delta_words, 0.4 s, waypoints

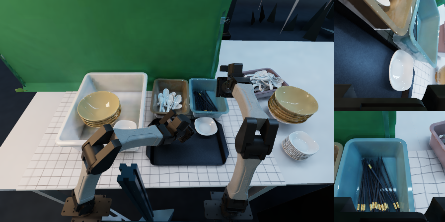R 304 656 640, 3 73 69, 100 0 -5, 40. L 138 745 450, 47 64 61, 65 -71 25, 38. Camera 832, 1 78 63, 100 -1 0

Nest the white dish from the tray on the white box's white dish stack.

R tipaway 0 open 1 L right 52 down 61 away 55 tipright 2 close 1
